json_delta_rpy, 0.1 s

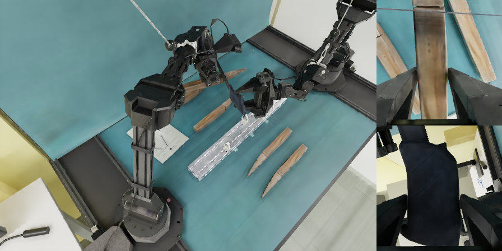R 75 28 178, 56 83 -3, -25 14 -96, 47. L 213 33 157, -8 -17 -98, -92 39 1, 27. Camera -211 496 792, 42 -37 -83, -66 -75 0

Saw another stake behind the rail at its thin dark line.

{"right": {"position": {"x": -14.2, "y": 1.2, "z": -0.3}, "rotation": {"roll": 0.0, "pitch": 0.0, "yaw": 1.9}, "grip": 0.05}, "left": {"position": {"x": -0.1, "y": 0.3, "z": 0.5}, "rotation": {"roll": -0.2, "pitch": 0.1, "yaw": 0.0}, "grip": 0.00}}
